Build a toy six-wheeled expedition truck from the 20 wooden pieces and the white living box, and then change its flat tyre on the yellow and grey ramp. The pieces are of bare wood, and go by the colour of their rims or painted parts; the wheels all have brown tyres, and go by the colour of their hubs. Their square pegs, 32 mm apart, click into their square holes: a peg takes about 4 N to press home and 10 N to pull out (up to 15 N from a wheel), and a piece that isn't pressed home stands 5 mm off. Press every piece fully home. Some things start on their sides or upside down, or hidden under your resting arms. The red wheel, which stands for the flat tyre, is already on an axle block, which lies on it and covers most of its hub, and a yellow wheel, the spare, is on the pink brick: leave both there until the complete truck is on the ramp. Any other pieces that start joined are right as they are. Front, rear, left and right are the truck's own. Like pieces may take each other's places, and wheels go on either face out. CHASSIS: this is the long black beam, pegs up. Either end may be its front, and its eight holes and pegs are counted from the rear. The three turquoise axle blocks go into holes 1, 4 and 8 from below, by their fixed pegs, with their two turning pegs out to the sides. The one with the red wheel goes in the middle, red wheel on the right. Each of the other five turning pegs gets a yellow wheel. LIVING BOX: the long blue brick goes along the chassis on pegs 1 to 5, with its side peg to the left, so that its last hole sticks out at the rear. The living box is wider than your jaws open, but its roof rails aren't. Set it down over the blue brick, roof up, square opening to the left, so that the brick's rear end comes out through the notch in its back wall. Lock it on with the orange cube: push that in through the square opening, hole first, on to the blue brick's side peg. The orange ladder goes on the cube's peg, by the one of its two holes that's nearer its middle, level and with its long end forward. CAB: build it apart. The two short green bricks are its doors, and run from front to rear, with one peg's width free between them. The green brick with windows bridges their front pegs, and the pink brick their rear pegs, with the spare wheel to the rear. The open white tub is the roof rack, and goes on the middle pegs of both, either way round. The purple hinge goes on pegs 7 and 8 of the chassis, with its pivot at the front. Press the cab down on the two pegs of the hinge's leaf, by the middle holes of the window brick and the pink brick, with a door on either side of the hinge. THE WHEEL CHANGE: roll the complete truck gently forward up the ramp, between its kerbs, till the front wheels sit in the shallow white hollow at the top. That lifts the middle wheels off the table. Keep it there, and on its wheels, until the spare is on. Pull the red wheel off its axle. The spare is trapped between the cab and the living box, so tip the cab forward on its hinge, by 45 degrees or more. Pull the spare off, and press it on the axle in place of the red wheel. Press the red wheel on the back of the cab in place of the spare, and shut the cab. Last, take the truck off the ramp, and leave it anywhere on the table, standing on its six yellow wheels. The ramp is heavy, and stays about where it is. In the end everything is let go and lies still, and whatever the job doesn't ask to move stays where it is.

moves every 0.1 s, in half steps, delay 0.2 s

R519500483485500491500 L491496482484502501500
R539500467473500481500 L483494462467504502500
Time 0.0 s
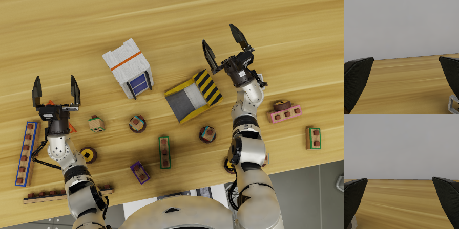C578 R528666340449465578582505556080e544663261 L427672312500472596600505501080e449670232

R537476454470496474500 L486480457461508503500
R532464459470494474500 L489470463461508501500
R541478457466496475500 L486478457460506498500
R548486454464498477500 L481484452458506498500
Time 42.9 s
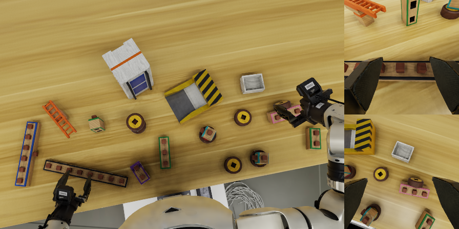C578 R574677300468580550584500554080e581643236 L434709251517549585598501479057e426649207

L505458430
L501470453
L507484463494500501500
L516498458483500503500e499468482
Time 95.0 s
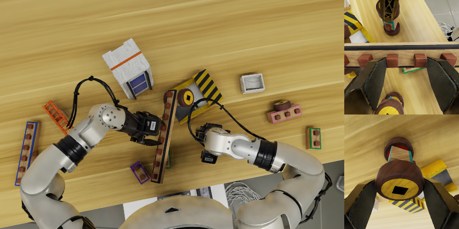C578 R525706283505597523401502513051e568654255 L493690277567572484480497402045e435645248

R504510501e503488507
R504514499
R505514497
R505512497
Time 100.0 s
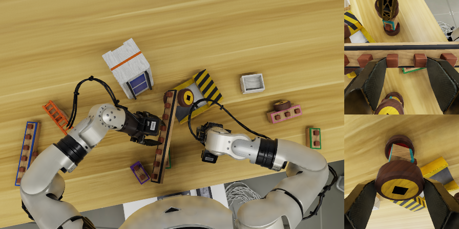C578 R525705284505597524401502514051e568651257 L493690277567572484480497402045e435645248

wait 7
R500504500
R500506500
R500508500
R500508500
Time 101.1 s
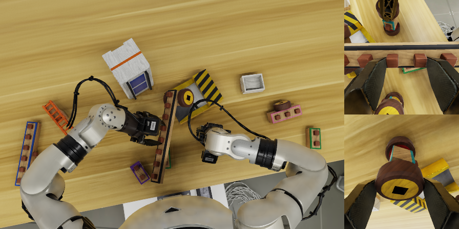C578 R525706283506597523401502514051e568651257 L493690277567572484480497402045e435645248

R500508500
R500508500e499492506
R500508500e498492508
R502506498
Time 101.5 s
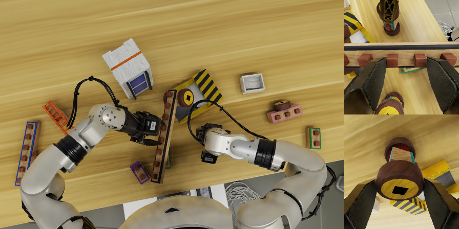C578 R525707283505597523401502514051e568652257 L493690277567572484480497402045e435645248

R502504498
hold
hold
R502506498
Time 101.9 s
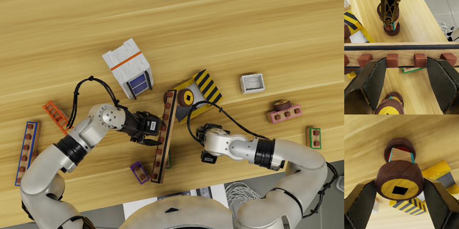C578 R525708284506597524401502514051e568651257 L493690277567572484480497402046e435645248

R503512496
R503516493496500497490
R504518489
R504516489
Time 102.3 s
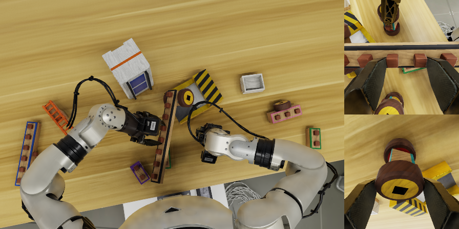C578 R525709283506597524401502514051e567651257 L493690277567572484480497402046e435645248

R504514491
R504514491
R501506496
R498498502500500502490
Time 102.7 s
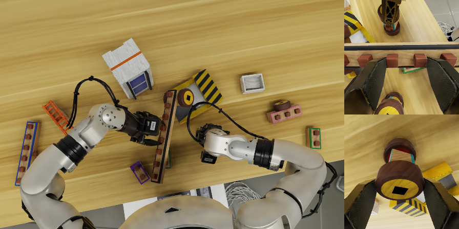C578 R525709283506597524401503514051e567651257 L493690277567572484480497402046e435645248

hold
hold
hold
hold
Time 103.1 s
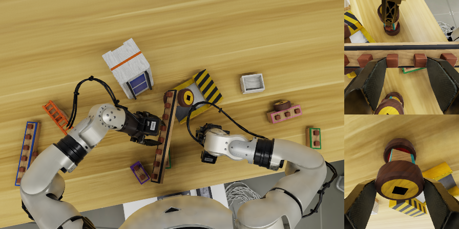C578 R525709284506597524401503513051e568650257 L493690277567572484480497402046e435645248

R496472499501500504490
R494444499504498509490
R480440500508492524490
R469452502512486535490
R464466499515482540490
R462472499515482540490
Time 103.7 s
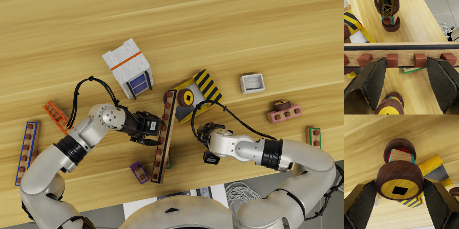C578 R524702283498596526401495511051e571647256 L493690277567572484480497402046e435645248

R461476501517482540490
R465480503517482540490
R467486502517482540490
R467490504519482540490
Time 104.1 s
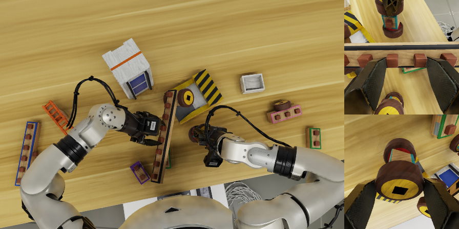C578 R518698282470590532405469499051e576644251 L493690277567572484480497402046e435645248

R471498505517484538490
R475502505516486534490
R481502504514490525490
R484504501510492520490
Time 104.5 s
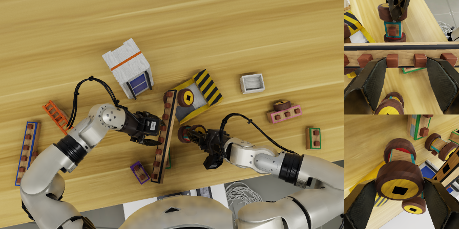C578 R513698281447577535416448487051e578644247 L493690277567572484480497402046e435645248

R485506501509492518490
R488508500507492518490
R488510500507492518490
R492508498506496513490
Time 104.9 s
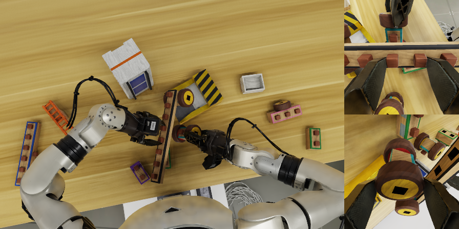C578 R511699281437569536423440481051e577646246 L493690277567572484480497402046e435645248

R496504499505498507490
hold
hold
hold
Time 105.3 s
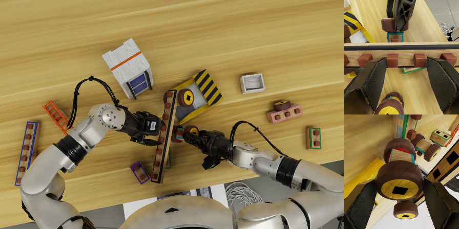C578 R510700281432564536427435477051e577647245 L493690277567572484480497402046e435645248

hold
R488492500498502502490
R480488500
R480486500
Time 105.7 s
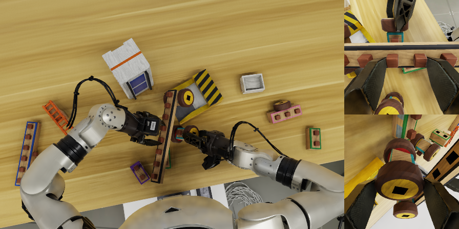C578 R510700281432564536427435477051e577648245 L493690277567572484480497402046e435645248

R483484503
R483482505
R480478506
R481478504
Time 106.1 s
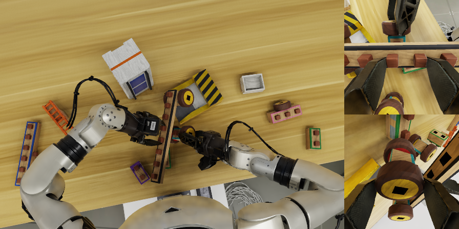C578 R507698281432564536427435478051e576648246 L493690277567572484480497402046e435645248

R487484504
R493490503
R495494503
R495494503
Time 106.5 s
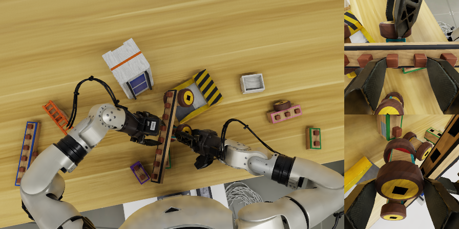C578 R505696281432564536427435478051e576649247 L493690277567572484480497402046e435645248

R497494504
R497494504
R498494502
R500496502
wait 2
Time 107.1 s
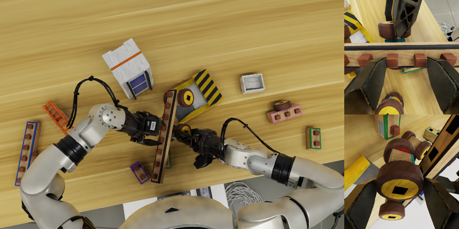C578 R504695281432564536428435478051e576649247 L493690277567572484480497402046e435645248

hold
R500500500500500502490
hold
R498496502
R498496502
R496496501
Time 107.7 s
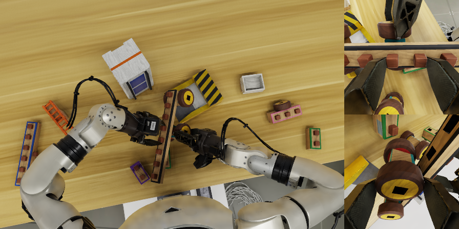C578 R504695281431563536428434478051e576649247 L493690277567572484480497402046e435645248

R494494499
R492494500
R490492500
R490492500
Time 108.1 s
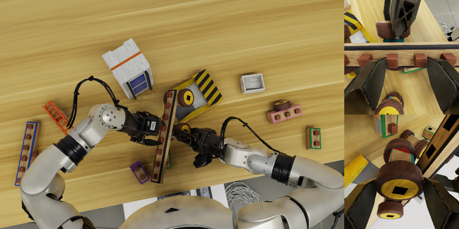C578 R504695282432564536428435478051e575648247 L493690277567572484480497402046e435645248

R492492500
R492492500
R492492500
R492492500
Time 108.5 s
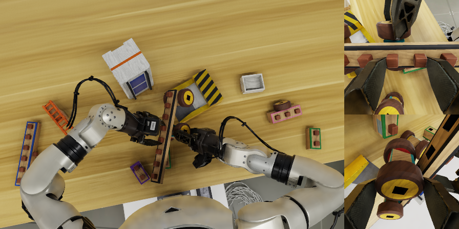C578 R504695282432565535427435479051e575648248 L493690277567572484480497402045e435645248

R492492500
R494492501
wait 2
R496496501
R494492501
R483482503503498505490 L503504493498502500490
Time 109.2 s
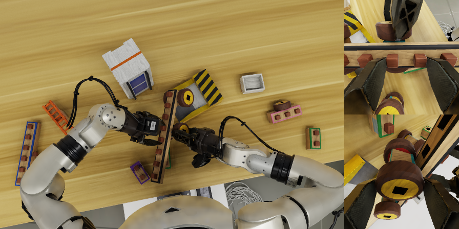C578 R503694282431563536428434478051e575649248 L493690277567572484480497402046e435645248

R477472504504496509490 L507506485496504497490
R472468507506496513490 L510506481496504497490
R477472504506496511490 L509506483496504497490
R481474504506498511490 L509506485496504499490
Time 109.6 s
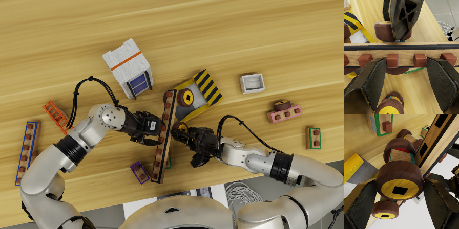C578 R502693282432564535427435478051e575649248 L493691277568572484480497402046e435645248

R481476504506496511490 L509506485494504499490
R481476504506496511490 L509506485494504499490
R487482504504498509490 L506506489496502499490
R489486502503498507490 L504504491
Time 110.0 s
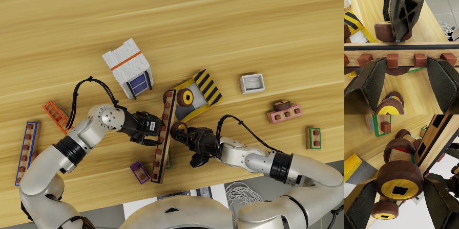C578 R502693282432564536427435478051e575649248 L493690277568572484480497402046e435645248

R494490501 L503502494
R498496500501500504490 L503502496498500500490
R502500500500500502490 L500502500
R504504501500500498490 L500502502500500500490
R504504499
R502504498
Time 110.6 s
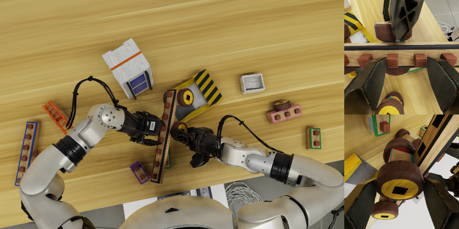C578 R502692282431563536428434478051e575649248 L493690277568572484480497402045e435645248

R502504498
R502504498
R502504498
R502504498
R502504498
R502504498
R502504498
hold
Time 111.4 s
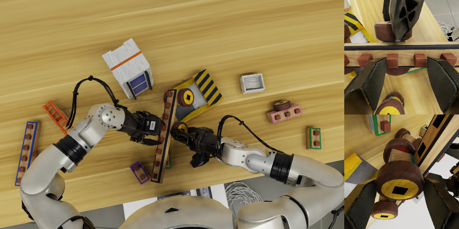C578 R502692282431563536428434478051e575649248 L493690277568572484480497402045e435645248

hold
hold
R502502500498500500521
R502502500498500500521
R502504500498502500517
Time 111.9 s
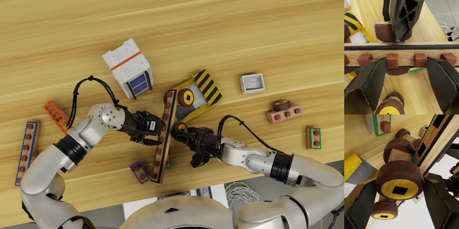C578 R502693282431563536428434477053e575649248 L493690277568572484479497402046e436645248

R506506501
R506506499
R504504501
hold
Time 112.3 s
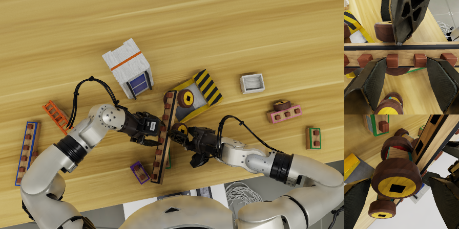C578 R501692282431563536429434477071e575649248 L493691276567572483479496402045e436645248

hold
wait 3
L499472516500496500490
L494448531500492500490
L492430541498490500490
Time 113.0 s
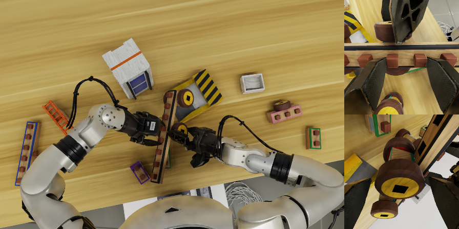C578 R502693282431563536428434478071e575649248 L492690278567572484480497402045e435644248

R501502494 L501448527498494498490
R504510491497498495500 L499438524501494494490
R501506494 L496428522501494494490
R498496502 L481428525498488500490
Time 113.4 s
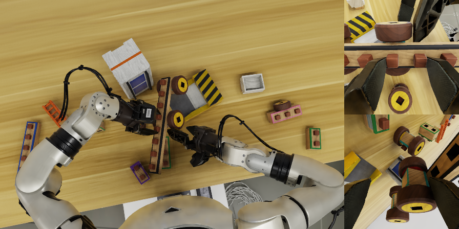C578 R502693282432564536428434478071e575649248 L491680284568573488485498401046e435639250

R498496502 L489450514496492497490
R498496502 L479452502496490497490
R498496502 L465444493496486497490
L457430492500484500490
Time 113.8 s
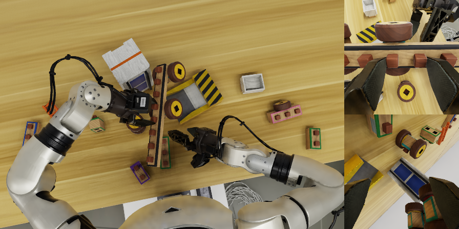C578 R502693282431563535428434478071e575649248 L488670287569572491490497401046e433633250

L478452490498492498490
R509488498 L469470480498490498490
R520480494 L453478469498488498490
R526472493 L437476459498484500490
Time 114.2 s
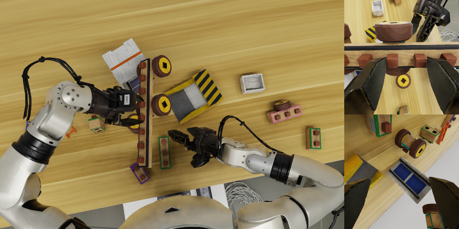C578 R503693282431563536428434478071e576647248 L481660285569572497498498400046e429628244

R515478495 L465482469498492498490
R500478498503494496500 L465496469498494498490
R492478500505488493500 L454510465499492496490
R494476501509482487500 L434516461498488498490
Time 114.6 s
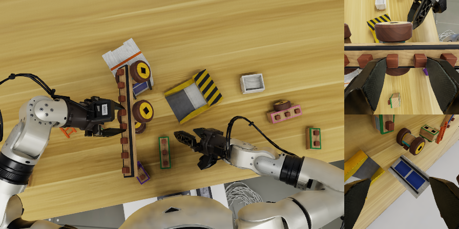C578 R506689281431563536428435477071e578643247 L472658280568573502506498400046e424626235

R496486499504488491500 L460508474500494498490
R487492502506486489500 L463514479501496496490
R478496506509484487500 L452526476501494496490
R472496507511480486500 L434538473500488498490
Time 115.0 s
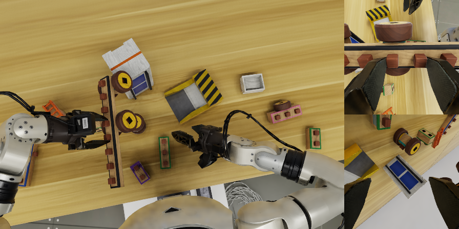C578 R504686281432566532427440468071e577641250 L463660274569573506511498401046e422624225

R485504503505486487500 L455526481500492498490
R485506503505486487500 L456530485500494500490
R480504506507484485500 L450540486498492500490
R474502509509480483500 L432554483498488500490
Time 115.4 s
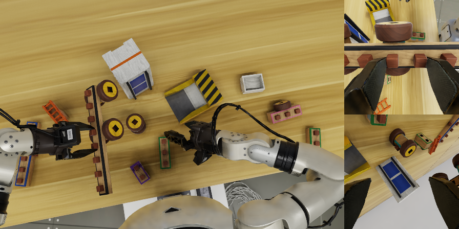C578 R499685282433569529427447456071e574643255 L454665270569572510515499401046e421625220

R484504507507486487500 L450540486498492500490
R487508506505486487500 L451540491500492502490
R480508506507484487500 L447548490500492502490
R472504509509480483500 L435562488498490502490
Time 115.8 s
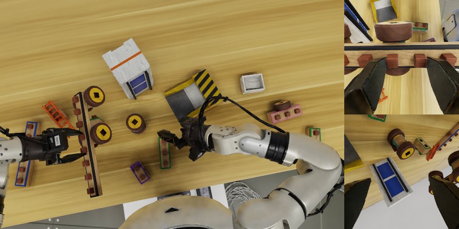C578 R495684283435572526429455447071e570643259 L446672269569571513520499402046e421627219

R484506507507488487500 L451544491498492502490
R480508510509484483500 L469524492498494502490
R469510514514476480500 L483510491
R458512518519468477500 L492508490
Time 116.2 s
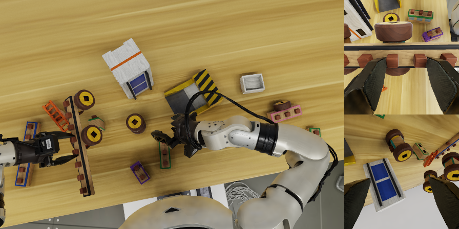C578 R491685283438575522432463437071e564643265 L439680268568571516523499403046e421631221

R463518521517470473500 L493506493
R461520521517470473500 L495506493
R461522521517470473500 L495506493
R466524520517472475500 L495504493
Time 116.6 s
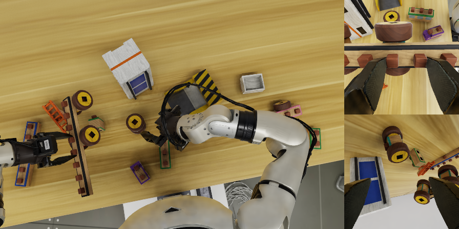C578 R482687284444581518442477422071e554642271 L438680268568571516523500403046e421631221

R472522521516476479500 L497502495
R478518520514482482500
R488508518508490489500
R491506517508492491500
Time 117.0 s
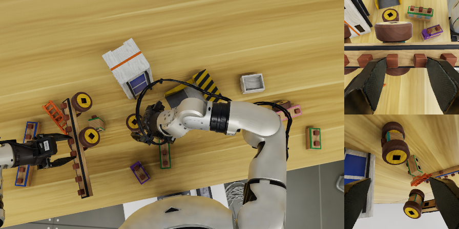C578 R475691286452586516457493410071e542640276 L438681267568572515524498403046e421631221

R487504514507492493500
R483504513507490493500
R485504515507492493500
R487502516508492491500
